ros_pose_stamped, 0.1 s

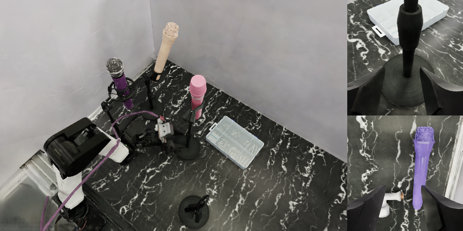R 399 -408 162, 47 2 -88, 4 -100 0, 54. L 427 166 75, 71 -69 -11, -70 -72 -1, 52. Camera 149 -3 853, 39 29 -87, 61 -79 0
right_pose: {position: {x: 0.3991, y: -0.4084, z: 0.1624}, orientation: {x: -0.970, y: -0.019, z: -0.244, w: 0.003}}
right_gripper: {position: 0.0543}
left_pose: {position: {x: 0.4273, y: 0.1659, z: 0.0748}, orientation: {x: 0.690, y: -0.282, z: 0.618, w: 0.249}}
left_gripper: {position: 0.0519}

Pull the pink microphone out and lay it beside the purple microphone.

right_pose: {position: {x: 0.3968, y: -0.3719, z: 0.1811}, orientation: {x: -0.953, y: -0.037, z: -0.300, w: 0.031}}
right_gripper: {position: 0.0549}
left_pose: {position: {x: 0.4359, y: 0.1488, z: 0.0680}, orientation: {x: 0.699, y: -0.277, z: 0.610, w: 0.252}}
